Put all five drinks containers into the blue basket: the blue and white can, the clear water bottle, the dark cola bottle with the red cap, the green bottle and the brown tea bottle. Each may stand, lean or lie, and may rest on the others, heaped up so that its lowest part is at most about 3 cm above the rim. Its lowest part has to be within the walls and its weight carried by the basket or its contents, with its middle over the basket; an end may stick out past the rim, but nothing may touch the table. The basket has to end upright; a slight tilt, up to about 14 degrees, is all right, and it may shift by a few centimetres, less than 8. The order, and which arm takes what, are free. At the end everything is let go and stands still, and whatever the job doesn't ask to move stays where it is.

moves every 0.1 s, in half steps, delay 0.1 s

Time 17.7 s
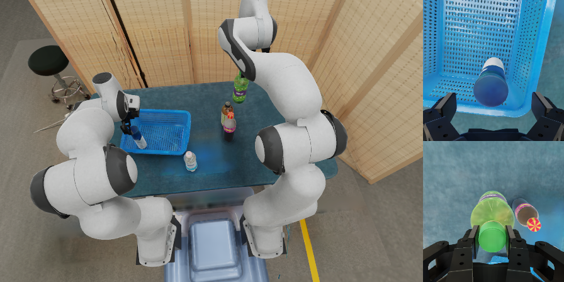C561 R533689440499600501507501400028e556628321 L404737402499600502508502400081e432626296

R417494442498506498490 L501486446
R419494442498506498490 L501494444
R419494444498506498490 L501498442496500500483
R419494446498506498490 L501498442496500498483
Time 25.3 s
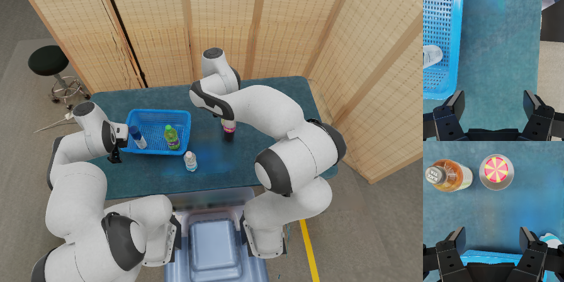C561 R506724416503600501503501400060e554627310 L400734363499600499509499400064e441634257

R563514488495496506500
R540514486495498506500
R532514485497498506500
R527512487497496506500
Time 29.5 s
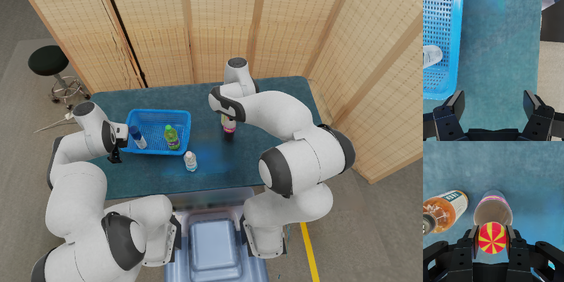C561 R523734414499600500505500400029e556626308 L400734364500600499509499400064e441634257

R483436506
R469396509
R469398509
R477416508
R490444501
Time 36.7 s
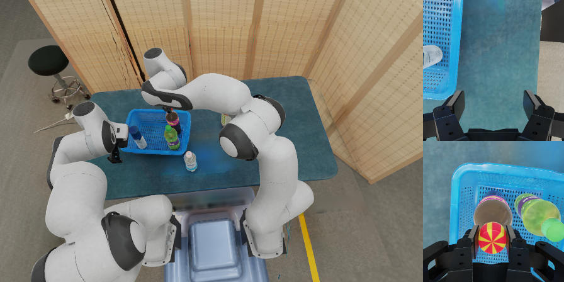C561 R448732425501600500505500400029e531643342 L400734364500600499509499400064e441634257

hold
R498498496
R498498496
R498496496
R498498498
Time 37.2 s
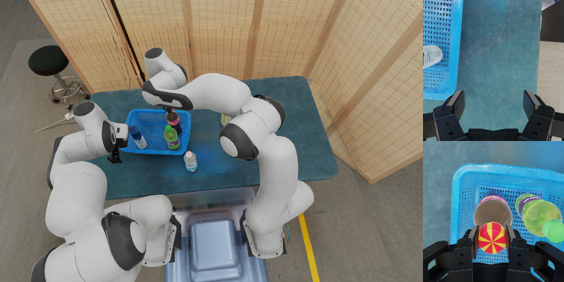C561 R449733425501600500505500400029e531643342 L400734364500600499509499400064e441634257

hold
hold
hold
R500502498500500500531 L516502502
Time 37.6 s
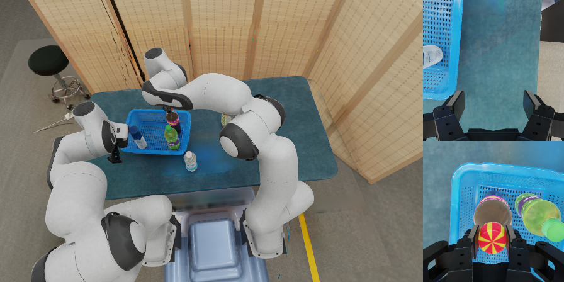C561 R448733425500600500505500400029e531643342 L400734364500600499509499400064e441634257

R500504498500500500531 L534502505
R500504498500500500531 L562504506
R500504498500500500523 L584506506
R502484498498500500514 L596508503
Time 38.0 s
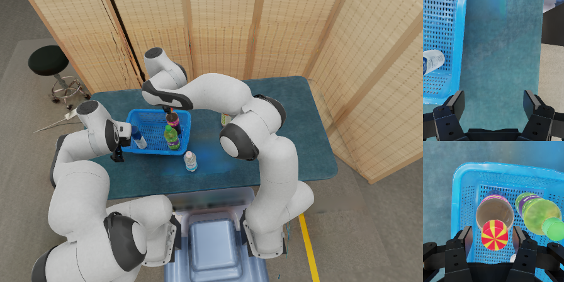C561 R448732425500600500505500400050e532643342 L405734365500600499509499400064e442634257

R504464496498500500506 L600508499
R522444500 L595506497
R538430502 L587504494
R542438500 L567504490
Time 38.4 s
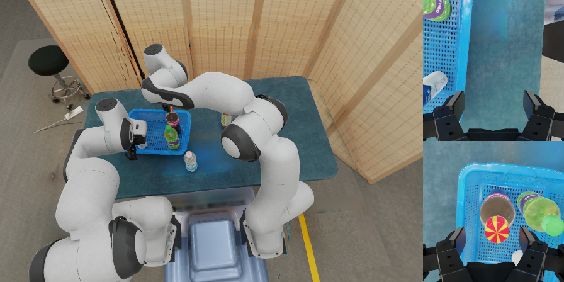C561 R449726426499600502504502400060e533641340 L419735368500600498508498400064e441634257

R558464501494498497500 L567504490
R572490503492498499500 L571506491
R586514504490496499500 L581508494
R596526503490496499500 L585510496
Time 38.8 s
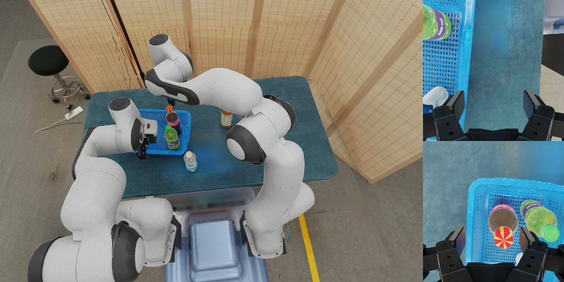C561 R457718429500600504503504400060e537638337 L429735369500600498508498400064e440634256

R598530503492496499500 L583510498
R596528503494496501500 L580512500
R592528503496496504500 L576516501
R592528503 L574518501
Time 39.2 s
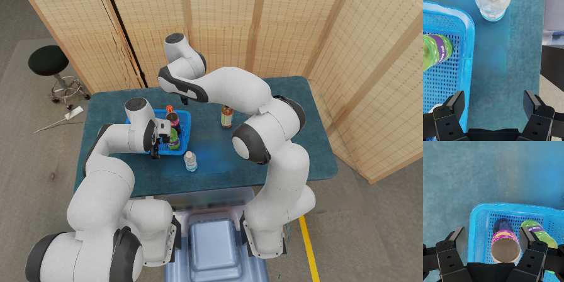C561 R472721432501600501503501400060e541636336 L442736369500600499508499400064e439634256

R592528503 L572520503
R592528505 L570520505
R590530504 L568520506
R588532504 L568518508
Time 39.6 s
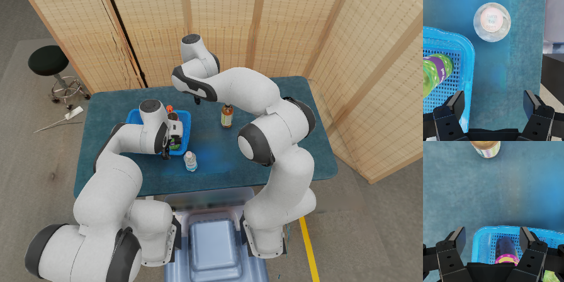C561 R486724434501600501504501400060e545634333 L453738369499600499508499400064e438633259

R588534504 L565516510
R586536506 L563516510
R586538506 L559516510
R584540506 L557516509
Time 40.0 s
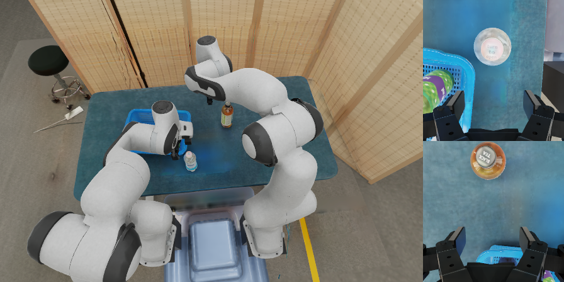C561 R499728437502600501504501400060e548633332 L462741370499600499508499400064e439631263

R556530501 L539512508
R550528501 L533510507
R544526500 L530510505
R544526500 L530508505
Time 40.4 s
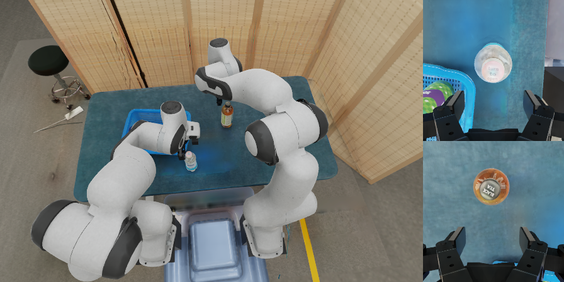C561 R510732439502600501504501400060e550633332 L468743371499600499508499400064e439630267

R534522499 L524506504
R530520499 L518504504
R524518498 L514504503
R522518498 L512502503
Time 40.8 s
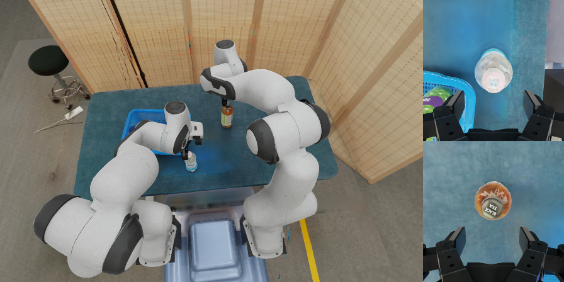C561 R516735440502600501504501400060e551632332 L471744372499600499508499400064e440629269

R520516498 L512502501
R518516498 L512502501
R518516498 L512502501
R518516498 L510502501
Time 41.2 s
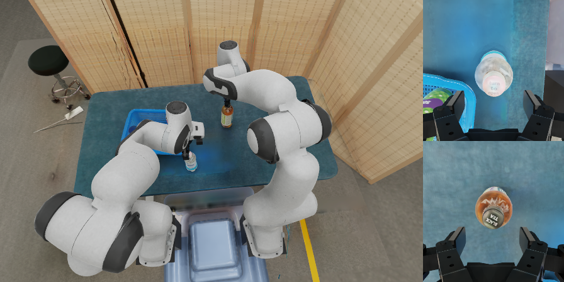C561 R519736440502600501504501400060e552632332 L472744372499600499508499400064e440629270

R516516498 L510502501
R512514497 L508500501
R506512497 L508500501
R502510496 L506500501
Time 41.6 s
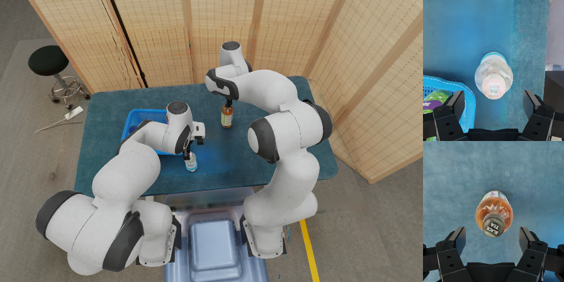C561 R521737440502600501504501400060e553632332 L473745372499600499508499400064e440629271

R500510496 L506500501
R500508496 L504500500
R500508498
R500506498
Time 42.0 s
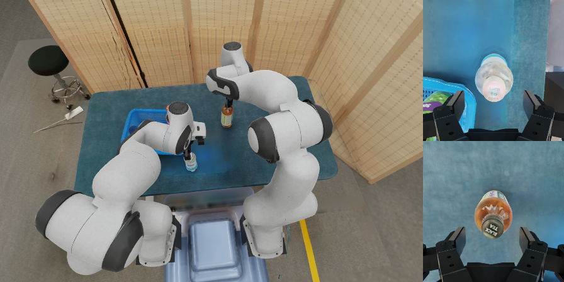C561 R521738440500600500505500400060e553632332 L474745372499600499508499400064e440629271

R496504500
R494502499
R494500499
hold
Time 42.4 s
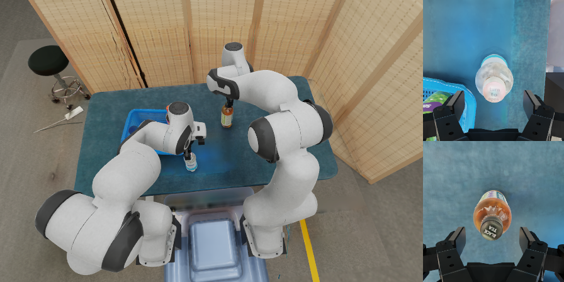C561 R521738440500600500505500400060e553632332 L474745372499600499509499400064e440629271

hold
hold
hold
hold
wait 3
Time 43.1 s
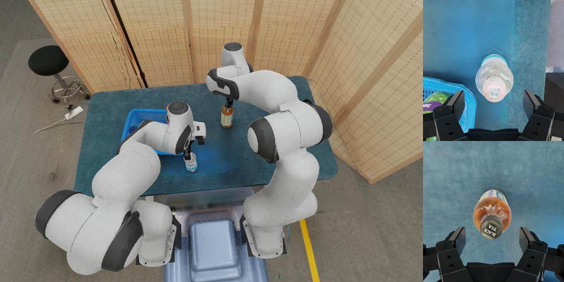C561 R521738440500600500505500400060e552633332 L474745372500600499509499400064e440628271

R500510502 L500510500
R500520504 L500522500
R500532504 L500534500
R500542502 L500542498
R500544502 L500542498
R500542502 L500538498
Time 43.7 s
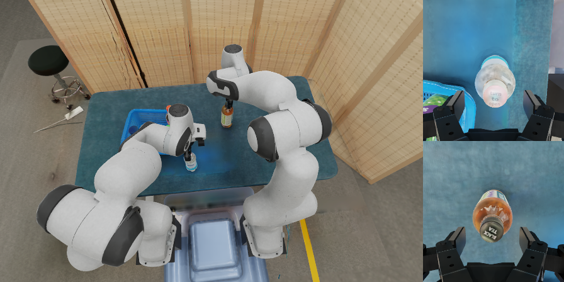C561 R521741440499600500505500400060e552633333 L474749372500600499509499400064e440628274

R500534504 L500528498
R500526504 L502520498
R500518504500502498460 L502512498502500502460
R502512502500502498460 L502508498502500502460
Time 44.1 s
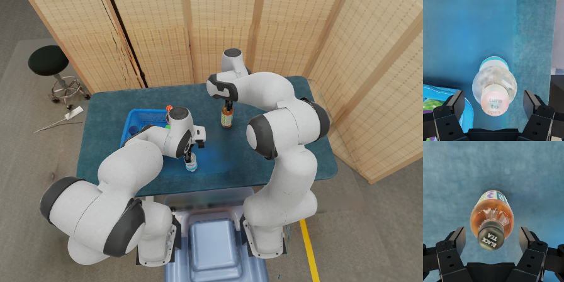C561 R521746440499600500505500400059e552634335 L474753372500600499509499400062e440627278

R502508502500502498460 L502504498502500502460
R502506502500502498460 L500502498502500502460
R502506502500502498461 L500500498502500502460
R500506502500502498471 L500500498502500502467
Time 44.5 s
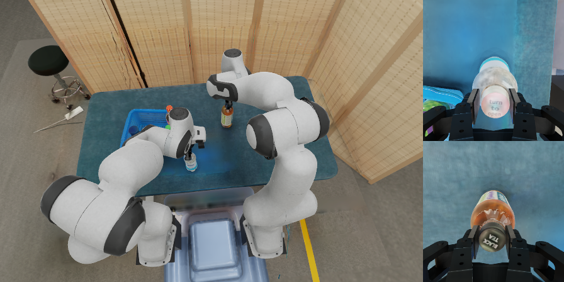C561 R521746440499600500505500400028e552634336 L474753372500600499509499400031e441627278

R500506500500502498472 L500486498502500502471
R500506500500500498472 L498470498502500502472
R502506500500500498472 L496440500500500500472
R502506500 L496410500
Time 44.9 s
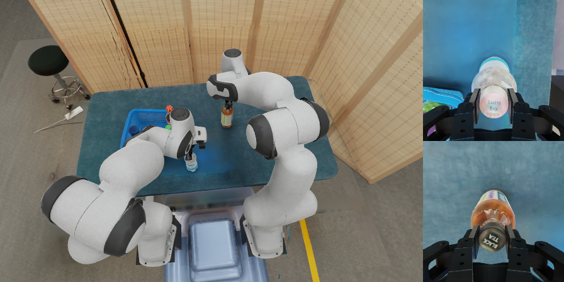C561 R521746440499600500505500400028e552634336 L474753372500600499509499400029e441627277

R502506500 L496392502502498500490
R502494500 L493378507502496500490
R502480500 L489372507502492500490
R502472500 L485380507502492500490
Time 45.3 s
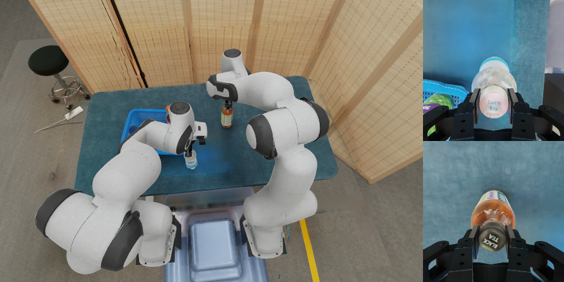C561 R521746440499600500504500400028e552634336 L475743372500600499509499400029e440629270

R502428500 L475370514502490500490
R502382500 L466360519500488500490
R502340500 L455352526500484502490
R502354500 L460384522500488502490
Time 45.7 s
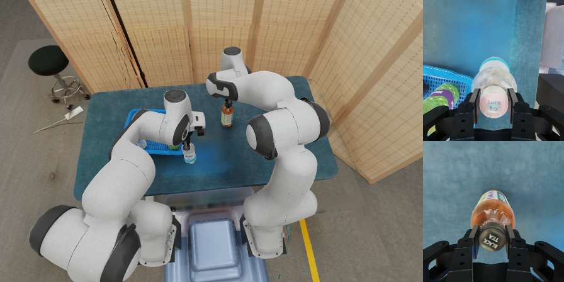C561 R521742440500600499504499400028e552634335 L473727374501600499515499401029e439631264

R502342496 L457384526500488502490
R487344485 L449386529500486502490
R474338475 L438376536498484502490
R474370477 L449400529498488502490
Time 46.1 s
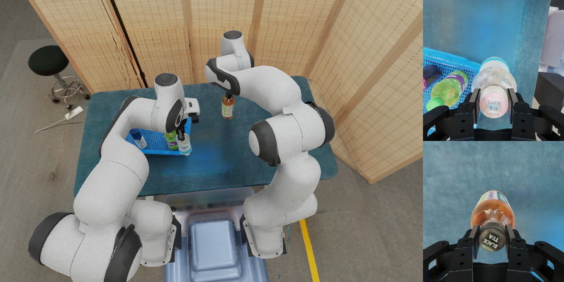C561 R520724441501600500504500400028e553631329 L468713378501600500521500402029e439632262

R480408482 L464428519498492502490
R489442485 L481458508
R497464488 L488474501
R499468488 L488478499
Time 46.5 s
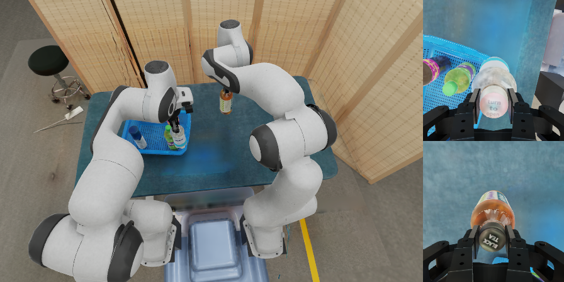C561 R518714440501600501504501400028e553630326 L464705381501600501525501403029e440631262

R499468490 L488476499
R499468492 L490476501
R497472494 L492482503
R497480494 L496490504
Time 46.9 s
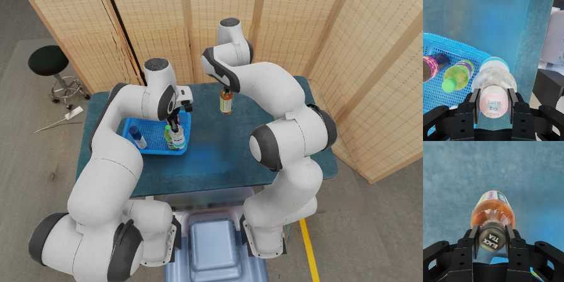C561 R518712439501600500504500400028e553630326 L463703381500600500526500403029e440631263

R498490496
hold
R502506500 L500504498
R502506500
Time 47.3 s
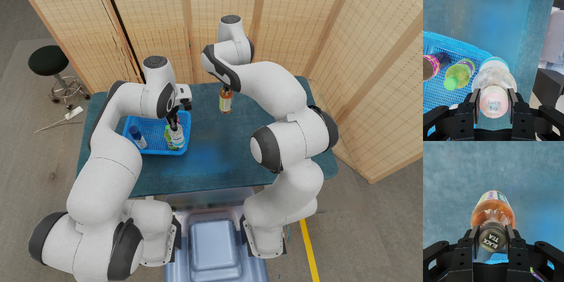C561 R518709438500600500504500400028e553630324 L463702381500600499526499403029e439631263

R500506500
R500506500
R500506500
R500506500
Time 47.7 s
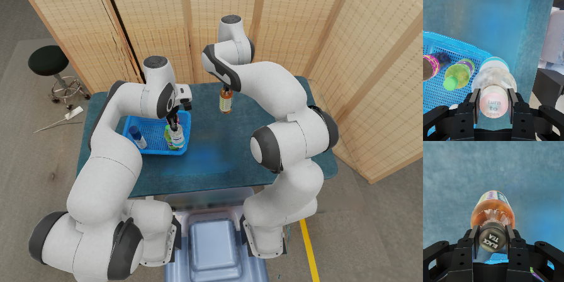C561 R518709438500600500504500400028e553630324 L463703381500600499526499403029e439631264

R500504502
R500504502
R500502504
R500502504
R500500504 L489488507502498500490
R500500504 L478476516502496500490
R498500504 L461462532502492500490
